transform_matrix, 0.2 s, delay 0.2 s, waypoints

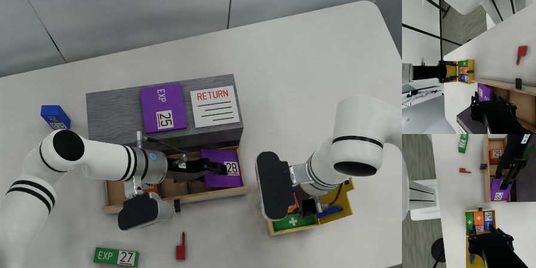R 287 -173 87, 0 2 -100, 100 -6 0, 46. L 368 -29 72, -5 -70 -71, 5 71 -71, 42. Camera 164 37 900, 33 -7 -94, -22 -98 0
right matrix: 0.059 0.998 0.002 0.287 0.998 -0.059 0.022 -0.173 0.022 0.001 -1.000 0.087; gripper: 0.046
left matrix: -0.998 0.049 -0.051 0.368 0.071 0.707 -0.704 -0.029 0.002 -0.706 -0.708 0.072; gripper: 0.042

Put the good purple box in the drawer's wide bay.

right matrix: 0.062 0.998 0.002 0.287 0.998 -0.062 0.012 -0.173 0.012 0.001 -1.000 0.086; gripper: 0.045
left matrix: -0.998 0.042 -0.041 0.371 0.058 0.711 -0.701 0.000 0.000 -0.702 -0.712 0.103; gripper: 0.043
